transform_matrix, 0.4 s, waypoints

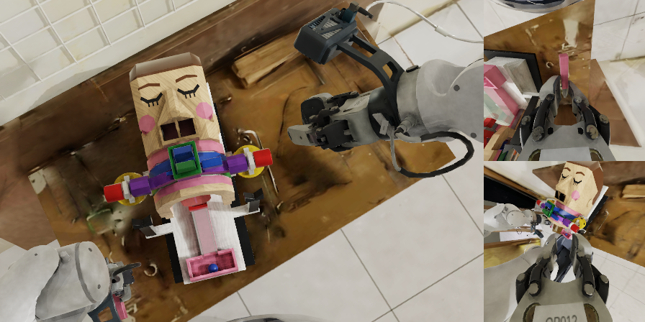R 379 -123 397, 24 67 -71, 45 -72 -53, 24. L 292 177 98, 2 -7 -100, -7 99 -7, 12. Camera 175 1 1114, 25 -6 -97, -25 -97 0
right matrix: 0.860 0.450 0.239 0.379 0.193 -0.721 0.665 -0.123 0.472 -0.526 -0.707 0.397; gripper: 0.024
left matrix: -0.997 -0.072 0.018 0.292 -0.073 0.995 -0.071 0.177 -0.013 -0.072 -0.997 0.098; gripper: 0.012

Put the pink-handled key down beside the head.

right matrix: 0.860 0.450 0.239 0.379 0.192 -0.722 0.665 -0.123 0.472 -0.526 -0.707 0.397
left matrix: -0.990 -0.141 -0.023 0.284 -0.142 0.990 0.012 0.169 0.021 0.015 -1.000 0.048; gripper: 0.000
